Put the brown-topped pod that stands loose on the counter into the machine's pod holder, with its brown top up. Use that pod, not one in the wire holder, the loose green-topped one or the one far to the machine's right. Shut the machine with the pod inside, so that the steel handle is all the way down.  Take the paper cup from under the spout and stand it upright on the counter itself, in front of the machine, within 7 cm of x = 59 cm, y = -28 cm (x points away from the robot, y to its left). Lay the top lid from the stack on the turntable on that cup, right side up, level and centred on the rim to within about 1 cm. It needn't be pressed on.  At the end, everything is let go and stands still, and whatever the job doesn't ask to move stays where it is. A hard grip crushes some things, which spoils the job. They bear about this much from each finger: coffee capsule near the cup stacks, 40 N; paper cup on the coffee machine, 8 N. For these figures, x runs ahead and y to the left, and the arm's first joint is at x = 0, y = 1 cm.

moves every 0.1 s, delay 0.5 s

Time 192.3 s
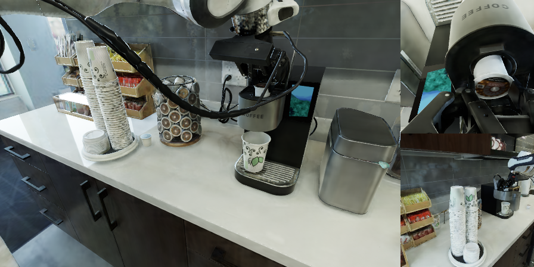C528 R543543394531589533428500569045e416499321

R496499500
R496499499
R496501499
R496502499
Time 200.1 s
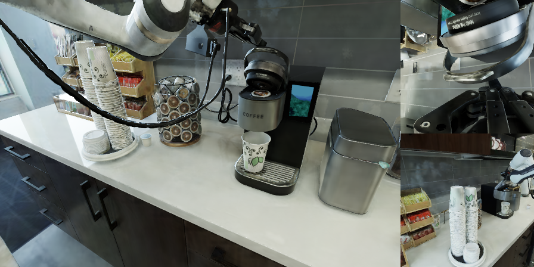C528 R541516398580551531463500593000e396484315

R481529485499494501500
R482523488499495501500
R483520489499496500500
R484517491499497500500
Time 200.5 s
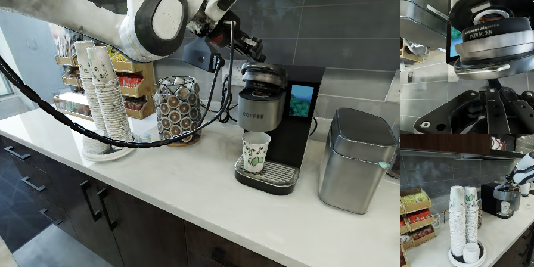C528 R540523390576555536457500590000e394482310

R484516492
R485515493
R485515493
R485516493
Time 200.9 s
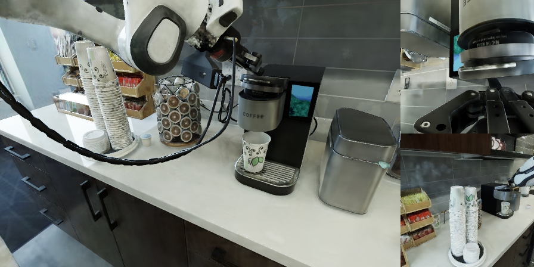C528 R538530387574556538454499589000e394481309

R485517494
R486515495
R486512496
R486509497
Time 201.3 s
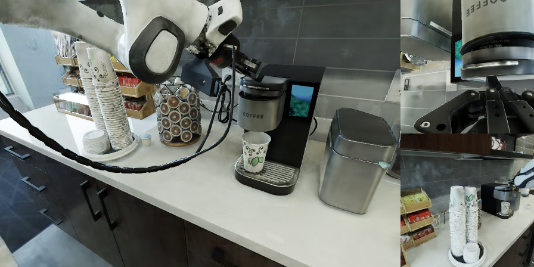C528 R538533385574555539454500589000e394481309

R487508497
R487508497
R487508497
R487508498
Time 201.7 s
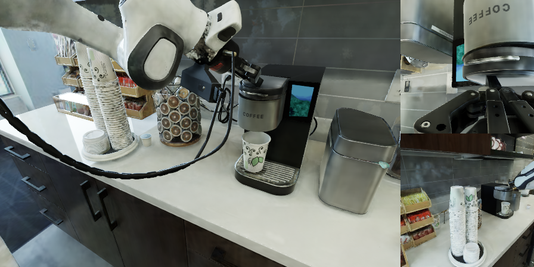C528 R538535384574555539454500589000e394481308

R489508498
R491508499
R494508500
R496508500
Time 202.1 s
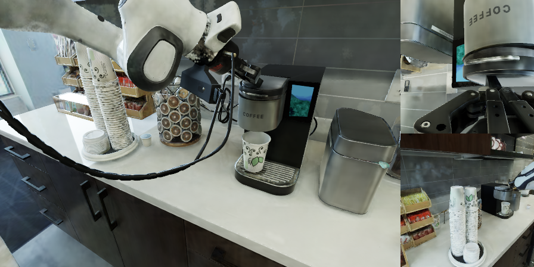C528 R537536384574555539453500588000e394481308

R497508500
R497508500
R497508500
R486497493
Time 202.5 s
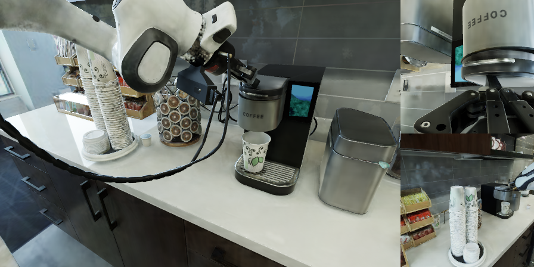C528 R535536383574555540452500588000e392480307

R475487485
R464495481499499502520
R456502479500500502520
R463504484500500501517
R471515489501500501527
R481524492501500500519
R488528495501501500518
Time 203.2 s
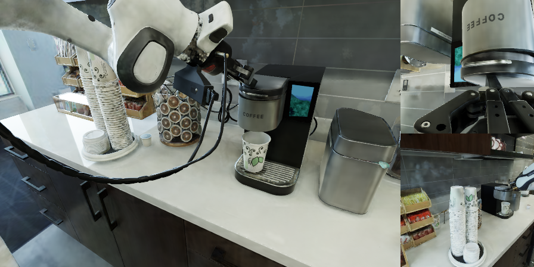C528 R532535382573555540452501588002e390479305

R495533500501501500525
R501534503501501499516
R506537507501500499515
R509527508501500499506
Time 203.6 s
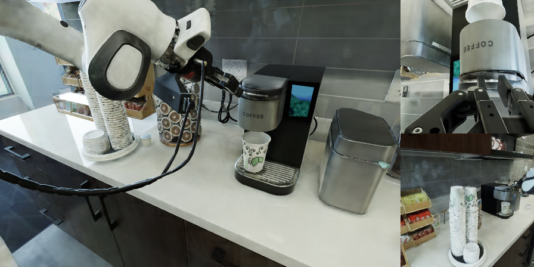C528 R522540378571558540451501587027e384477300

R511529509501500499516
R513530509501500499516
R512533510501500499514
R512527510
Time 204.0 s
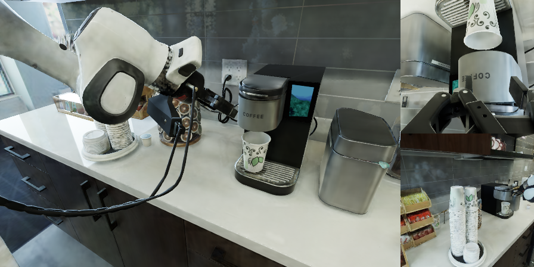C528 R517552376570560539451500587053e385477300

R512524510502500499516
R512519510502500499516
R512516510502500499514
R512512510
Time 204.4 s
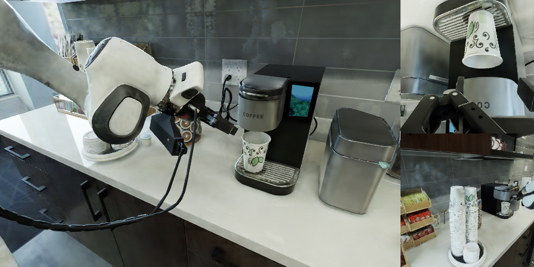C528 R517564376569561539450501587070e390479304

R512509510
R512505510
R512503510
R512502510
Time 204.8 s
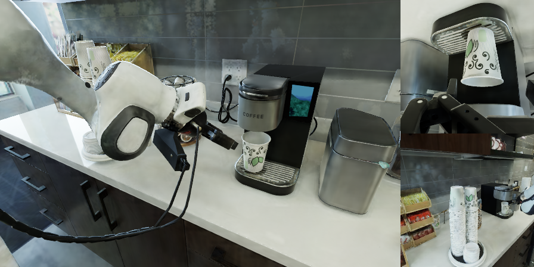C528 R517574377568563538450501587087e395482308

R512501510502500499500
R513502510
R513499510
R513496510503500498500
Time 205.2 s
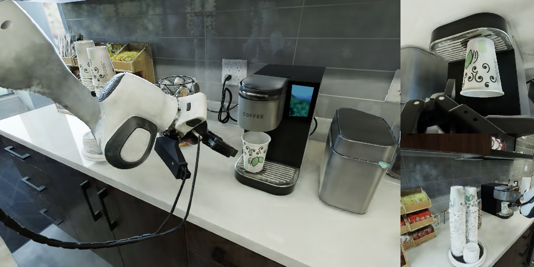C528 R518580377567563538450501586089e398483310

R513493510503500498500
R513492510503500498500
R513491510503500498500
R513492510502500498500
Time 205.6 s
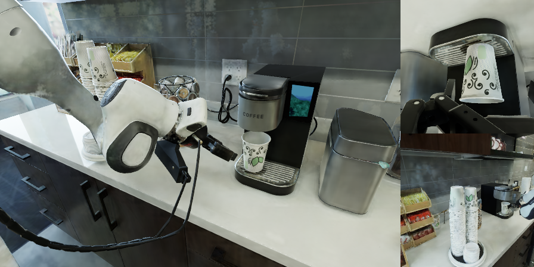C528 R517583377567564538450501586089e399484311

R511494509
R508497506
R505499503
hold
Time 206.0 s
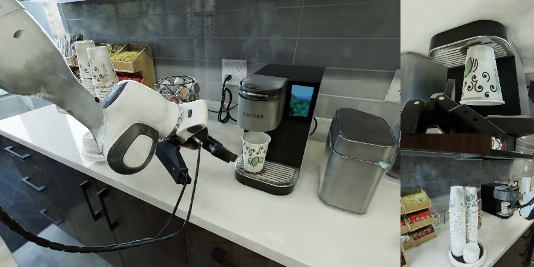C528 R518583377567564538450501587089e400485311

hold
R499499498
R498499499
R497499500
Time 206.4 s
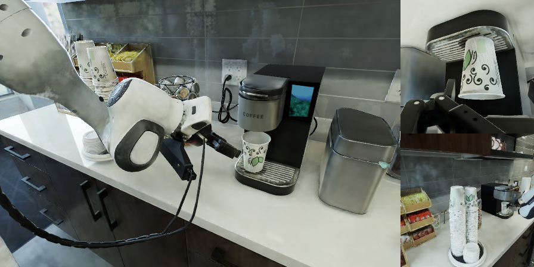C528 R520581380568562539450500587089e401485312

R497499500
R497499500
R497499500
R498499499
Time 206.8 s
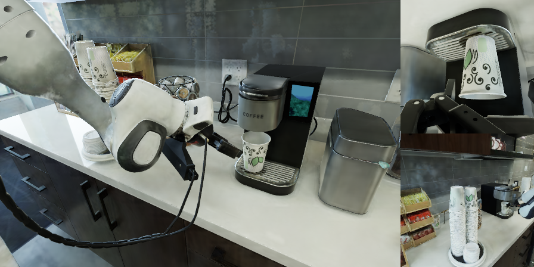C528 R521582380568562539450500587089e402486313

R498499499
R498499498
R498499498
R498499499
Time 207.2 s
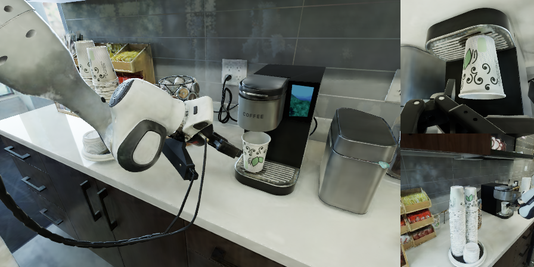C528 R521581380568562539450500587089e402486313

R498500499
R498500499
R498501499
hold
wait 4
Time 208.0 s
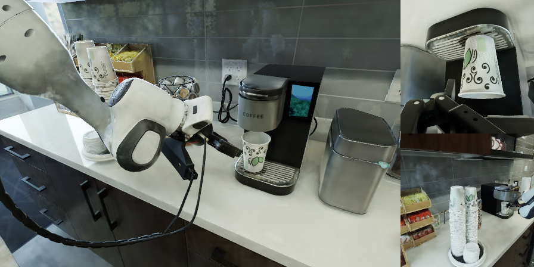C528 R521581380568562539450500586089e401486313

R506508503
R512517506
R518526509
R525532512
R532526516
R537518519
R539511520
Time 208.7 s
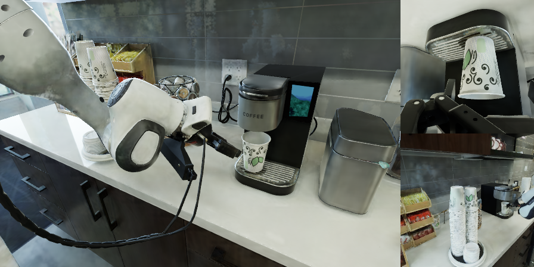C528 R520582380568562539450500586089e402486313

R540507521
R538507519
R534508517
R530509515
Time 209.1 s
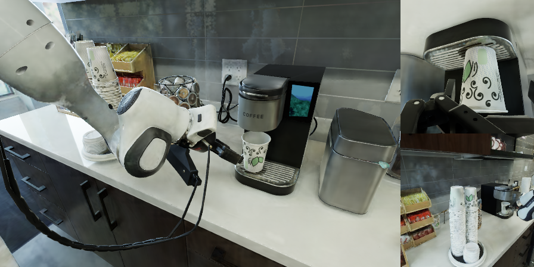C528 R524588381567564538450501586089e406489316

R524508511
R521508510
R519508509
R519508508
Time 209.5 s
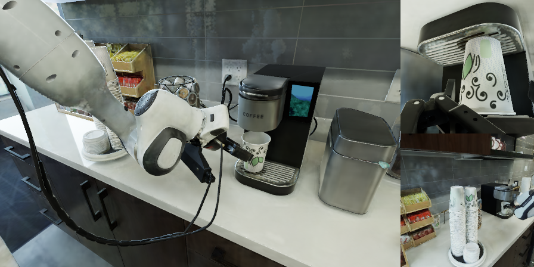C528 R531589386568562539450501587089e411494319

R518508508
R519508508
R518508507
R516508506
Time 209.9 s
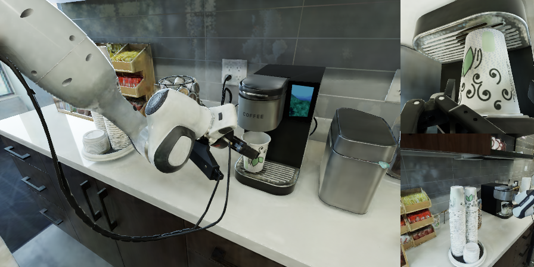C528 R536589389569562539450501587089e414497320

R513508504
R511508503
R509507502
R509507502
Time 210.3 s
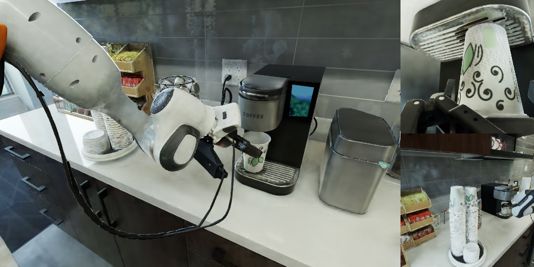C528 R539589390569562539450501587089e415498321

R508507502
R508506501
R506505501
R504503501
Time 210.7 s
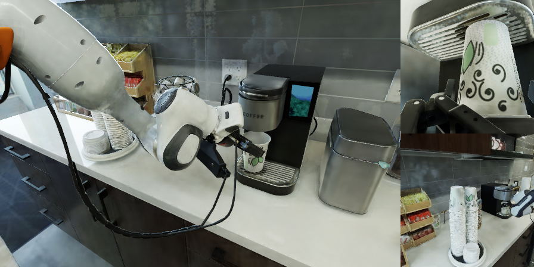C528 R540590391569561539450501587089e417499321

R501501502
R499499502
R498498501
R498498500
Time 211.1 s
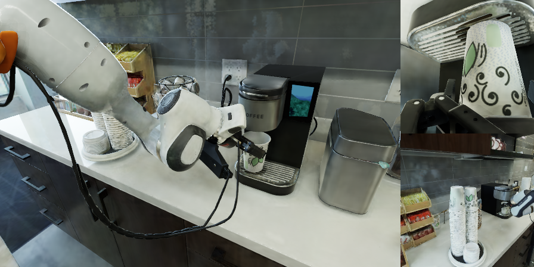C528 R542591391568562539450500587089e418500321

R498499499
R498499499
R498499499
R498499499
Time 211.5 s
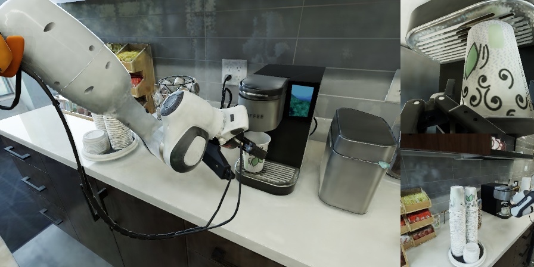C528 R543592392568562539450500587089e419501321

R498499499
R498499499
R498499499
R498499499
R498499499
R498499499
R498500499
R498500499
R498501498
R499501498
hold
R500500499501500500492
R500499500501500499492
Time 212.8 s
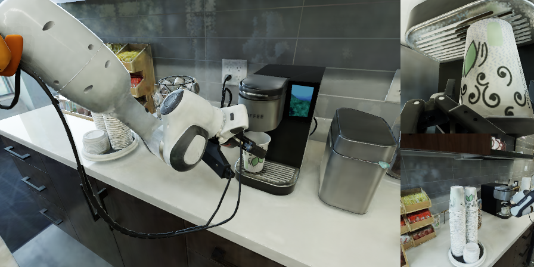C528 R543591392568562539450500586089e419501321

R500499501501500499494
R501499501
hold
hold
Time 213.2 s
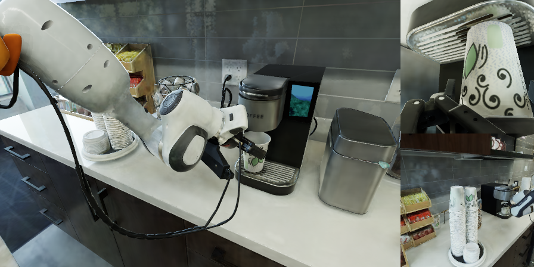C528 R542592392568562539450500587088e419501321

hold
hold
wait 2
R500496500
R500490499
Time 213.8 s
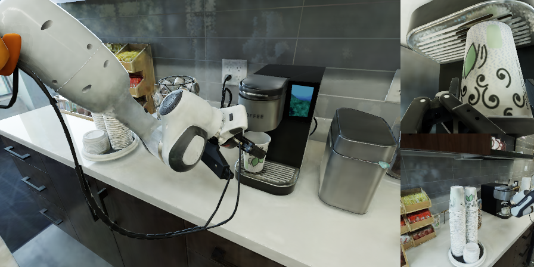C528 R542591392568562539450500587081e419501321

R499485499
R498481498
R487485487
R475491477
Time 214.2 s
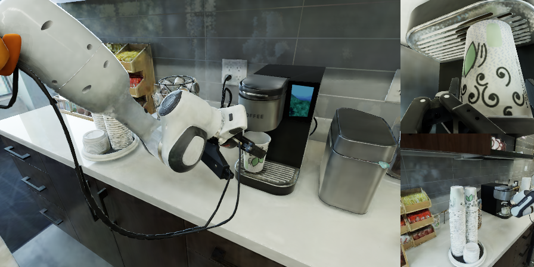C528 R542591392568561540450500587081e419501321

R474496475
R468498470
R465498467
R469498471
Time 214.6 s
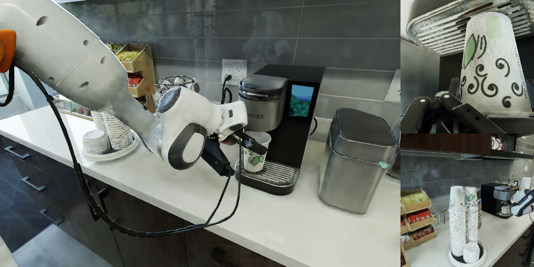C528 R542587392569560540450500587081e417499320

R466498469
R464497467
R470497473
R474504476
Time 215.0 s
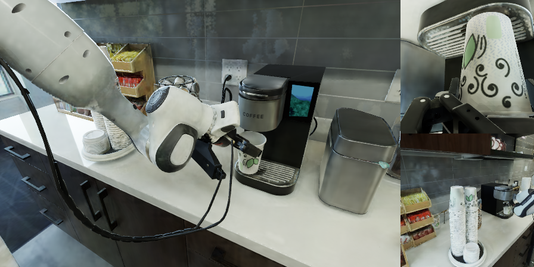C528 R536586386569561540451499587081e414495317

R478510480
R485519486498498500500
R490523491498498500500
R496522495498498499500
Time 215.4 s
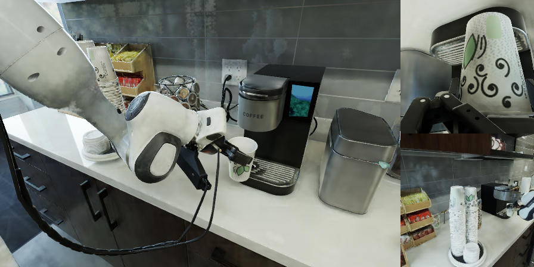C528 R528587378569561540451498587081e409490314

R501520499498498499500
R504518500498498498500
R505516501498498498500
R506511502498498498500
